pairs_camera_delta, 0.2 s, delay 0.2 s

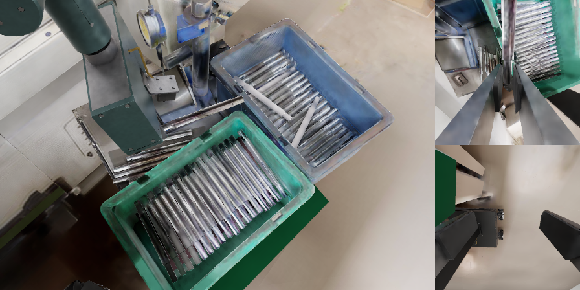R 355 244 436, -2 43 90, 90 40 -17, 80. L -87 -23 519, 21 47 86, 28 81 -51, 11. Camera 668, 1 -43 -90

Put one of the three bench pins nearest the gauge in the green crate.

R: position x=+1 y=+2 z=+0 rotation rx=-0.1 ry=+0.1 rz=+0.0 | L: position x=+39 y=+86 z=+48 rotation rx=-1.8 ry=-7.3 rz=+8.7 grip=-11
